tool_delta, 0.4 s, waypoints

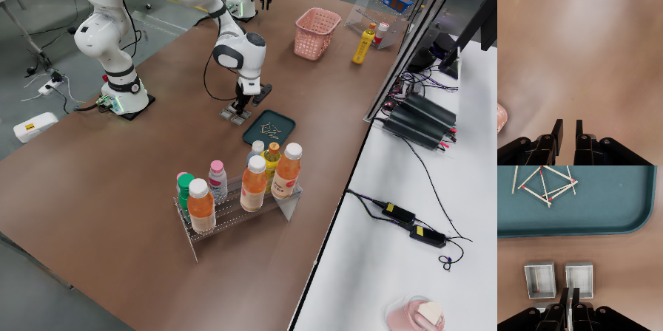R 14 828 900, -12 99 8, -54 0 -84, 7. L 117 592 1380, 0 100 -8, -99 -1 -13, 18. Camera 884, 5 81 59, 100 -6 0

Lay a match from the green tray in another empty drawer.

R648466473497515459501 L500500500500500500499
